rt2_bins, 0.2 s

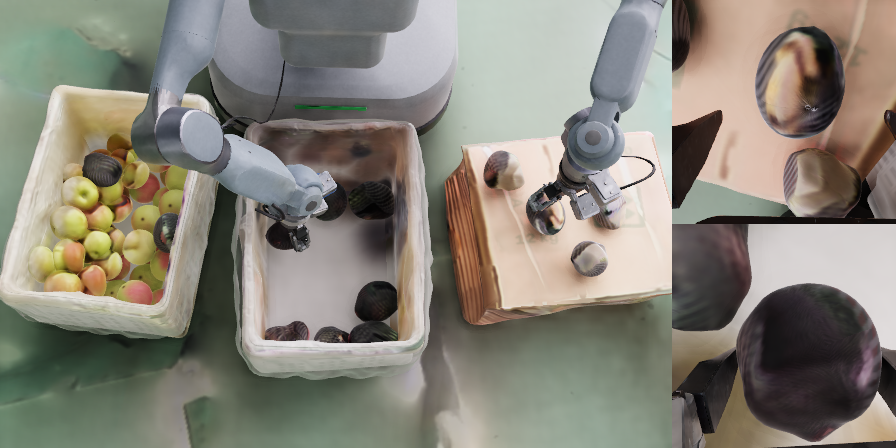R 300 -91 99, -2 -11 -99, 82 57 -8, 78. L 289 459 305, -1 1 -100, 48 -88 -2, 99. Camera 933 -4 1924, -34 1 -94, -2 100 2

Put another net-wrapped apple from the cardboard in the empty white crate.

0 128 128 125 128 128 128 88 128 127 124 128 128 128 8
